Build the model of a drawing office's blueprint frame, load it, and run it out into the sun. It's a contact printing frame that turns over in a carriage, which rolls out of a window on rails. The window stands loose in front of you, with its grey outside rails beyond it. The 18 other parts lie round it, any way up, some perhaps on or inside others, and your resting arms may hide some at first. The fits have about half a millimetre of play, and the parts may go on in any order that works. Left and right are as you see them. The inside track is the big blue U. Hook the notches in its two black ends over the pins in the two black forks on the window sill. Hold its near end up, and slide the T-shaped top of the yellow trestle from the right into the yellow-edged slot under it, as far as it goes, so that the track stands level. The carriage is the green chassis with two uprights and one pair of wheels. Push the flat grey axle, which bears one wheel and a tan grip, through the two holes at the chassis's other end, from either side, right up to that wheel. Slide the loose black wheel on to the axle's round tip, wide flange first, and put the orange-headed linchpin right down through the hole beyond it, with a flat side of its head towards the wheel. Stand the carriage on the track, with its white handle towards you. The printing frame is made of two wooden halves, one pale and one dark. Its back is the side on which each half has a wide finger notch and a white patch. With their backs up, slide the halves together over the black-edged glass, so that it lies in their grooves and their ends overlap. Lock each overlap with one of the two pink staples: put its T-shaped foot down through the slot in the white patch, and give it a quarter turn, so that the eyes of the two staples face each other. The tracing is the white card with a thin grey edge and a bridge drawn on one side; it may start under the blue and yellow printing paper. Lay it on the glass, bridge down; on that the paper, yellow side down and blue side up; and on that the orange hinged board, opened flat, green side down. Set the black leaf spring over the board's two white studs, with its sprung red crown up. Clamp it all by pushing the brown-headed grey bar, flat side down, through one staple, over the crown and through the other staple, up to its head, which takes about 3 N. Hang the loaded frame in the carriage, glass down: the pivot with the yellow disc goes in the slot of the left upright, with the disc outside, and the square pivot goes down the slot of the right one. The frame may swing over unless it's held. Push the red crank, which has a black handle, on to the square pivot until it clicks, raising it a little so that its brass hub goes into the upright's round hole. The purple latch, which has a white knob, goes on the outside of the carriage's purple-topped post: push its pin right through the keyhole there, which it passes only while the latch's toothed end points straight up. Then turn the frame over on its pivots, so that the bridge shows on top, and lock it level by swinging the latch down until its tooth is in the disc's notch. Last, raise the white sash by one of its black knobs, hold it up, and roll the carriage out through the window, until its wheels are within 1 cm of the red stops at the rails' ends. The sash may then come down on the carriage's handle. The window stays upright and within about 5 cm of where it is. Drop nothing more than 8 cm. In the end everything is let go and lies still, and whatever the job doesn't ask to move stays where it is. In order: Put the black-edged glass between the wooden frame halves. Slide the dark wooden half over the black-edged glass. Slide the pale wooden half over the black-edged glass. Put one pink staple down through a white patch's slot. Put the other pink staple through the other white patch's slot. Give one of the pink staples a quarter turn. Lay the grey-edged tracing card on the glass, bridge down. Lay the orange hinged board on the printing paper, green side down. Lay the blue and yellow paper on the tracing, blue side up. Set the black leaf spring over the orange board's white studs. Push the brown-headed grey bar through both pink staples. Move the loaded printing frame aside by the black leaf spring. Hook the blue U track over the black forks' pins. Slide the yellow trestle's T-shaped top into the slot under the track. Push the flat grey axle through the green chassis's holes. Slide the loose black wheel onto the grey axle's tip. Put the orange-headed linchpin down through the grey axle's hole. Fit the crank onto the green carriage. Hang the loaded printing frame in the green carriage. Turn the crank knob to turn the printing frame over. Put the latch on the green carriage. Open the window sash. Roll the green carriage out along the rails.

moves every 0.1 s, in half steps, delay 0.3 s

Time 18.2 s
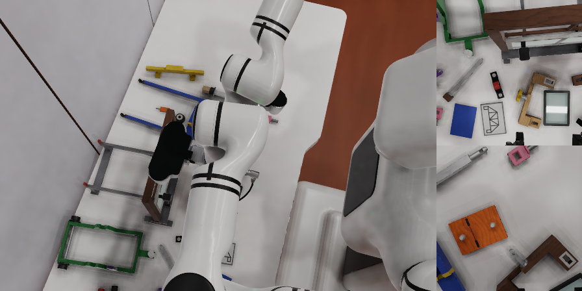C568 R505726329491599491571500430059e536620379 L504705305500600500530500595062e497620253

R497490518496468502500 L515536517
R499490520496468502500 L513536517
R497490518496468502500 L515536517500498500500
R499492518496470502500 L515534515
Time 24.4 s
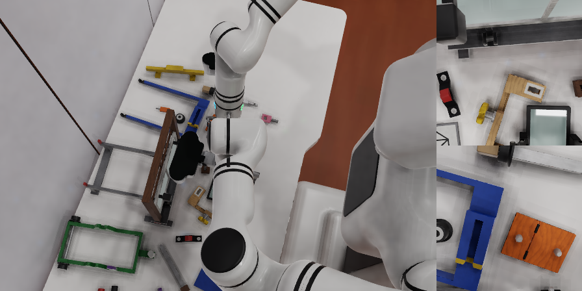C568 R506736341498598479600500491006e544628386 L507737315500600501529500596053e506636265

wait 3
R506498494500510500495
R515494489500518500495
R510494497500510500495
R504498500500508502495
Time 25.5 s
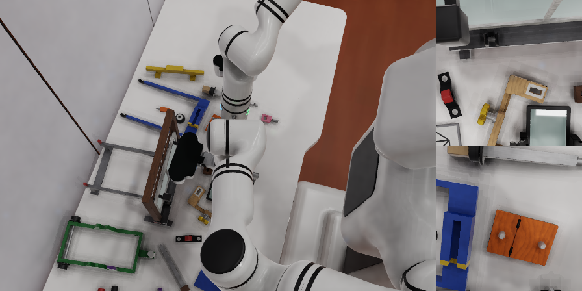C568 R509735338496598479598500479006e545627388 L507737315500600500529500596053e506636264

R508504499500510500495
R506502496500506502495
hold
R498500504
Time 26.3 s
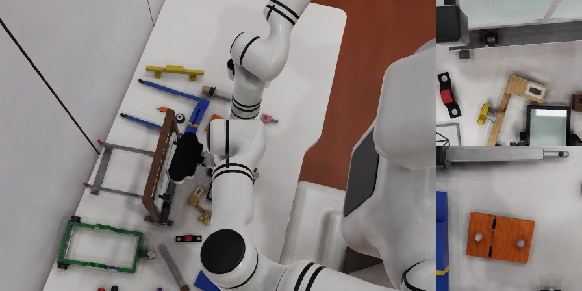C568 R512735336494598480596500470006e546628389 L507737315500600501529500596053e506636264

R498498504
R498498504
R496500504
R496500504
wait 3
L504500506
L505498512
L505498510
L504498504
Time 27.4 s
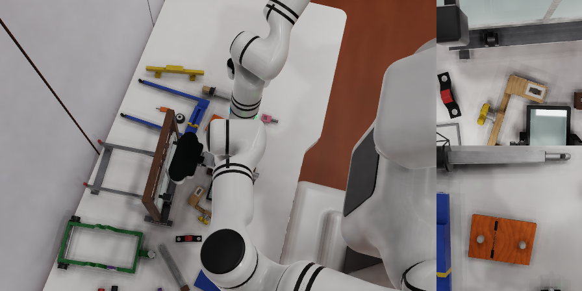C568 R511736337493598480595500470006e546628389 L507737315500600501529500596053e506636265

hold
L502498502
Le497488510
L502498500e497486510
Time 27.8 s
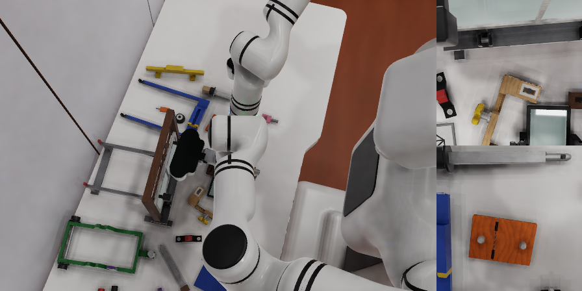C568 R511736337493598480595500470006e546628389 L507736316500600501529499596053e507636266

L498496500
hold
L500496500
L502498504
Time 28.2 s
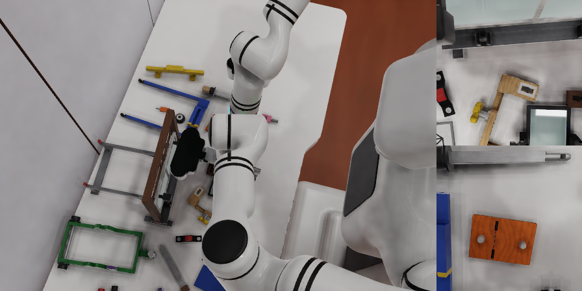C568 R511735336493598480595500470006e546628389 L507736317500600501529499596053e506634267

L503500508
L503502510
L503502508
L504502504
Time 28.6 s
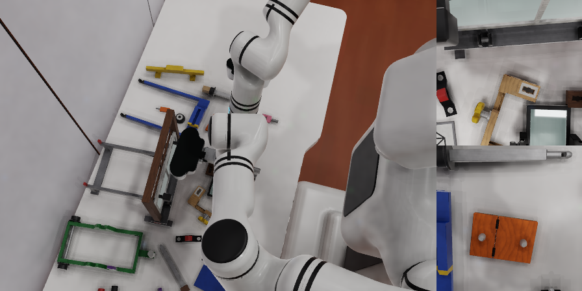C568 R511735336493598479595500470006e546628389 L507736317500600500529500596053e506634267

Le500492508
Le500490508
hold
hold
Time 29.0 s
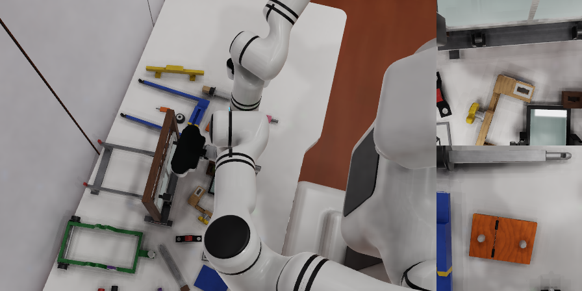C568 R511736337493598480595500470006e546628389 L508736318500600501529499596053e507634268

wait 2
L500500508
L503500514
L507502518
L507502512
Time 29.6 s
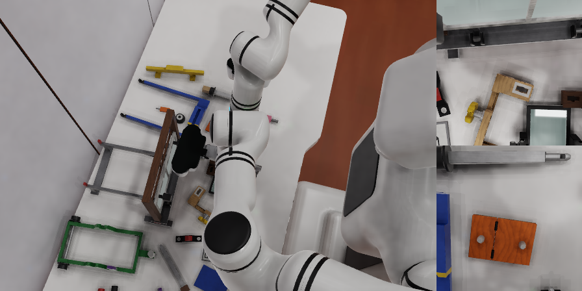C568 R511736337493598480595500470006e546628389 L508736318500600500529500596053e507633269

L507500512
L507500514
L507500512
L506500506
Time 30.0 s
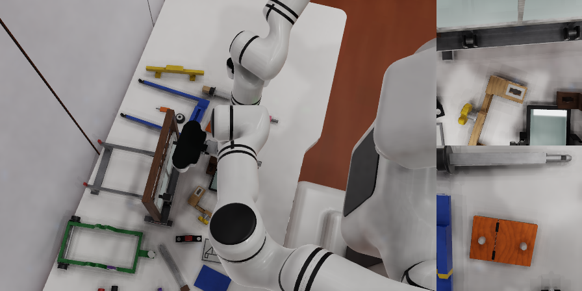C568 R511736337493598480595500470005e546628389 L508736321500600500529500596053e508633272

L504498504e500488508
L504498504e500486508
L504496504
hold
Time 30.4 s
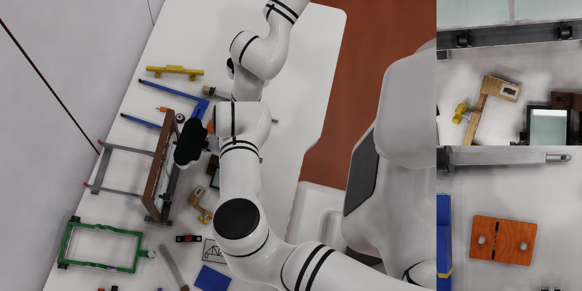C568 R511736337493598480595500470005e546628389 L509736322500600500529500596053e509633273

hold
L502498502
L502496502
L502498502
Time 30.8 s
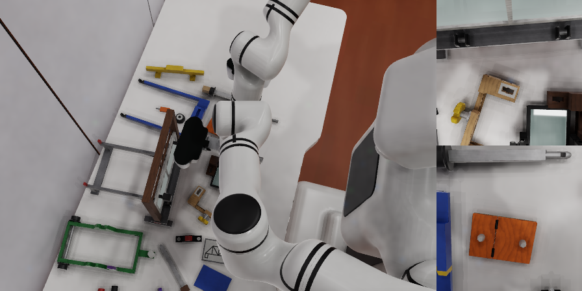C568 R511735336493598479595500470006e546628389 L509736322500600500529500596053e509631274

L502500504
R502502504 L504502504
R502502504 L504502504e501490508
Le500490508
hold
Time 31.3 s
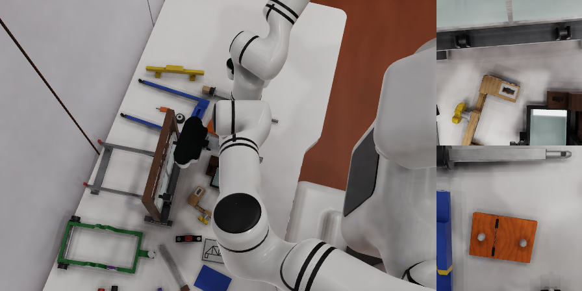C568 R511735336493598479595500470006e546628389 L509736322500600500529500596053e509631274

hold
hold
L500500500500500500514
L500500500500500500506
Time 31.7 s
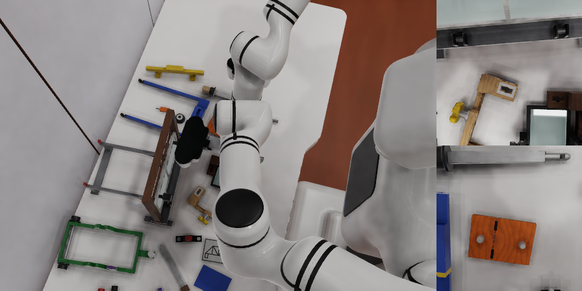C568 R511736337493598480595500470006e546628389 L509736323500600500530500596053e509630275

hold
hold
hold
hold
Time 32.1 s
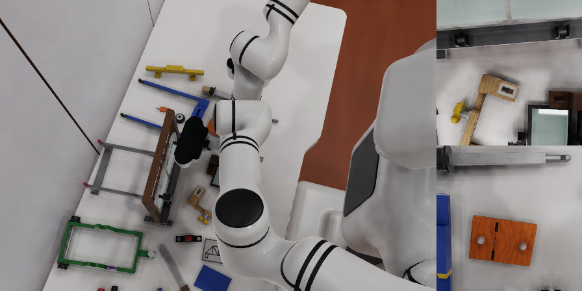C568 R511736337493598480595500470006e546628389 L509736322500600500529500596058e508629274

L500480500
L500460496
L492458469500512500500
L484468443500520500500
L477484446498512502500
L475486446498512502500
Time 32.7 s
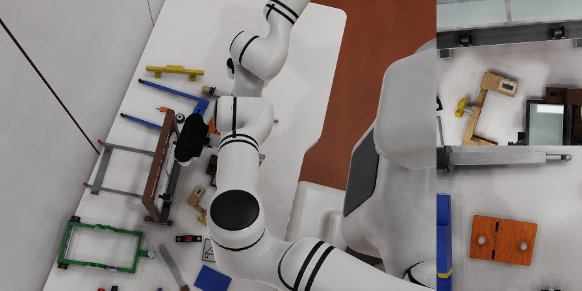C568 R511736337493598480595501470006e546628389 L510730321501600502533498594057e506626271

L484484443498518502500
L480484439498514502500
L484492463498508502500
L486494467498506502500
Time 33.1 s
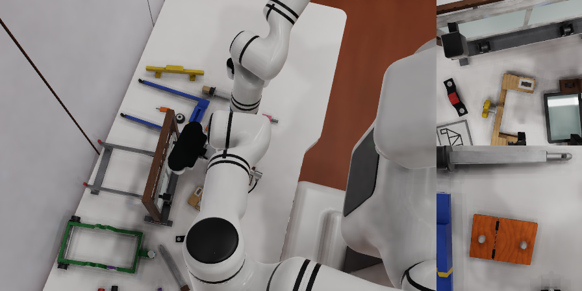C568 R511736337493598480595500470006e546628389 L507726311501600501544499590057e500622263

L492492467498510500500
L488494465498508502500
L492496471498506502500e494504472
L493496478498506500500e496506476
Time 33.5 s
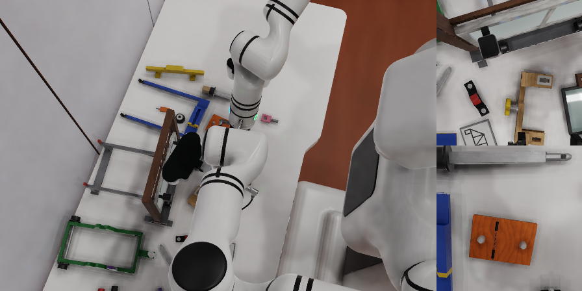C568 R511736337493598480595500470006e546628389 L505724304500600501551499586057e497620256

L493496480
L495496480500504500500
L495496482
L493496482498504502500
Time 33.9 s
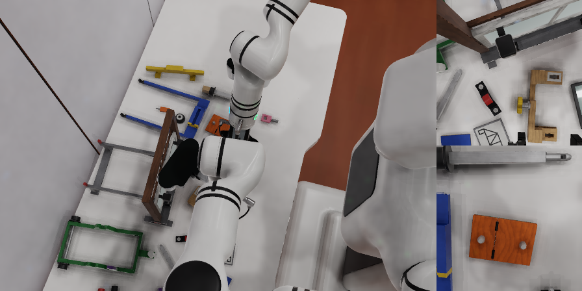C568 R511736337493598480595500470006e546628389 L504723301500600501554499584057e496620252

L495498486
L497500488
L497502492
L499502492
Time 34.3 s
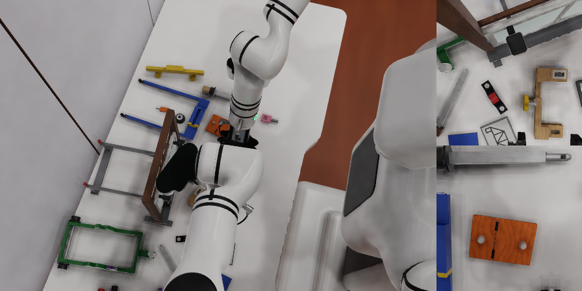C568 R511736337493598480595500470006e546628389 L504722298500600501556499583057e496619249

L499502492
L499502492
L499502492
L498502494
L498502494
L498502496
L498502496
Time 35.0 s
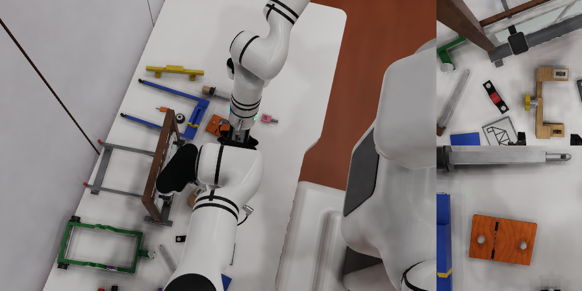C568 R511736337493598480595500470006e546628389 L504722298500600501556500583057e495619249

L498502496
L500502496
L500502496
L500500496
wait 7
L490520505500502500460
L483536511500502500460
L487538513502500498473
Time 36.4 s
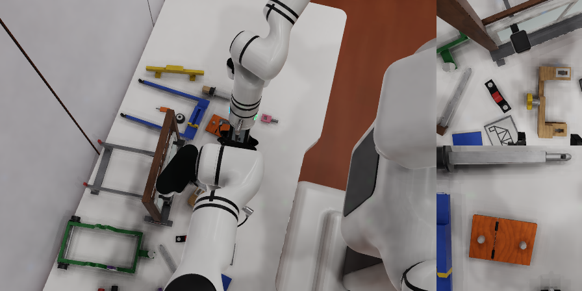C568 R511736337493598480595500470006e546628389 L504722297500600500556500583058e496620249

L497522510502500498493
L498520506
L498520508
L498520506
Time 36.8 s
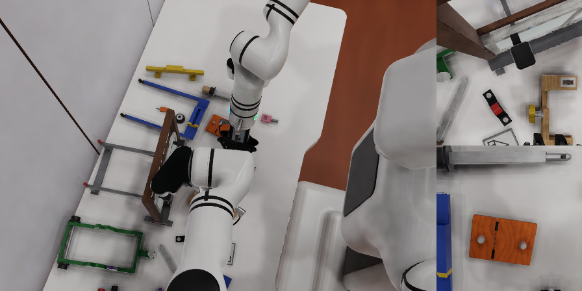C568 R511736337493598480595500470006e546628389 L501728299500600500557500582018e497623251

L500516506
L500514504
L502514502
L500514502
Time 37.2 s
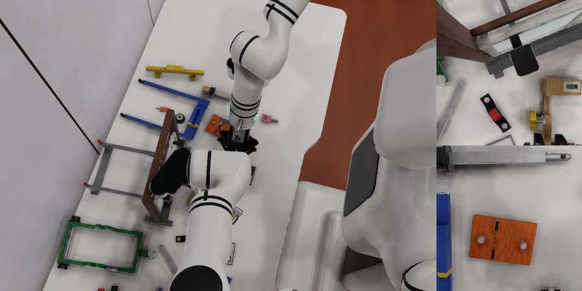C568 R511736337493598480595500470006e546628389 L500732299500600500557500582018e498625252

L500514502
L502512504
L502506502
hold
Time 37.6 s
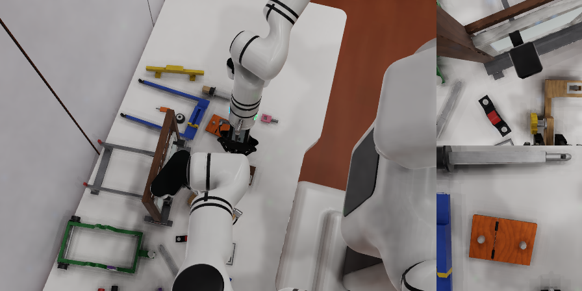C568 R511736337493598480595500470006e546628389 L500735299500600500557500582018e498627252

hold
hold
L500500502500500500481
L500500502500500500481
L500500502500500500492
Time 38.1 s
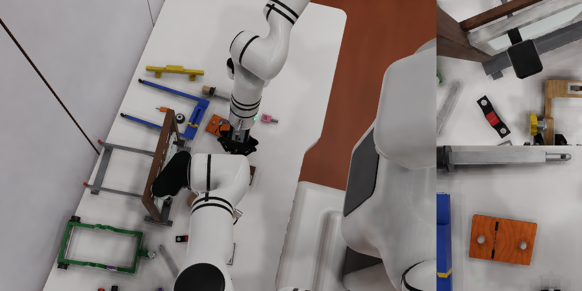C568 R511736337493598480595500470006e546628389 L500735299500600500557500582018e498628252

L500500502500500500492
L500500502500500500492
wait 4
R508496495500508500495
R517492491500518500495
R527494492502526500495
R533500492504532498495
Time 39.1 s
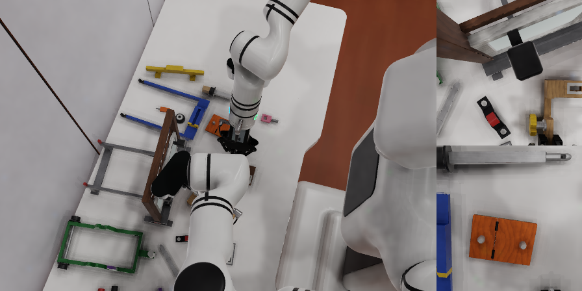C568 R512735336493598480594500467006e546628390 L500736300500600500557500582008e498628253

R537502488504532498495 L504482504500506500492
R537502484502532500495 L506464506500510500492
R539502482502532500495 L509472511500520500492
R537500482502534498495 L511490513500530500492
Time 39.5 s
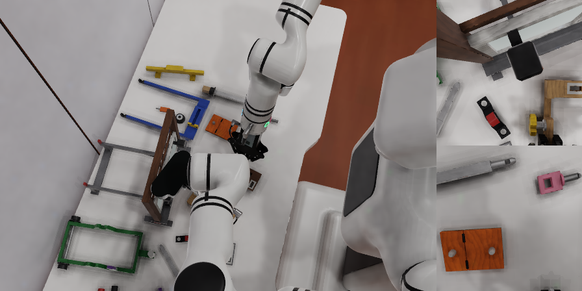C568 R518734333489598483584500445006e548630390 L500735300500600500558500582008e498627253

R535500480500534498495 L519498515500534500492
R535500480500532500495 L521500515500532500492
R537500482502532498495 L519500517500532500492
R533500482502530498495 L517500515500530500492
